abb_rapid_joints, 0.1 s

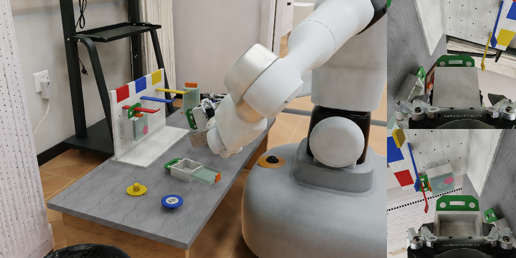R joints -71 57 1 105 129 -20 9, 437 15 405, 58 79 -20, -34 0 -94, 76. L joints 20 -26 68 -105 -154 9 27, 409 37 419, 50 -84 -19, 34 0 94, 98. Camera -23 1165 877, 36 -85 -38, -92 -39 0
T_ROB_R: MoveAbsJ [-71.3,57.5,0.8,104.9,128.5,-20.0,9.4], vmax, fine, tool0;
T_ROB_R: g_MoveTo 76.0;
T_ROB_L: MoveAbsJ [19.7,-25.7,68.4,-104.9,-154.4,9.1,26.8], vmax, fine, tool0;
T_ROB_L: g_MoveTo 97.5;

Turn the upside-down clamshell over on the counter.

T_ROB_R: MoveAbsJ [-71.4,54.9,1.4,104.9,123.7,-20.8,7.4], vmax, fine, tool0;
T_ROB_R: g_MoveTo 61.9;
T_ROB_L: MoveAbsJ [20.1,-20.9,69.1,-105.7,-152.7,11.6,29.6], vmax, fine, tool0;
T_ROB_L: g_MoveTo 97.7;
